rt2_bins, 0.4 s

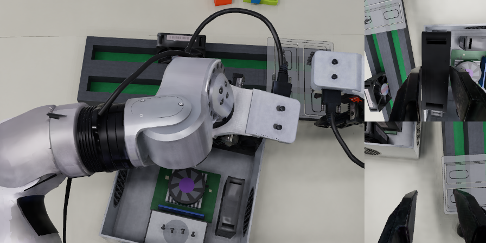R 327 -149 146, 4 46 -89, 100 -9 0, 38. L 285 -23 178, 11 -33 -94, -97 18 -18, 27. Camera 89 35 721, 34 1 -94, 4 -100 0

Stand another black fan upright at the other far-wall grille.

0 128 128 128 128 128 128 139 130 127 99 123 118 129 255
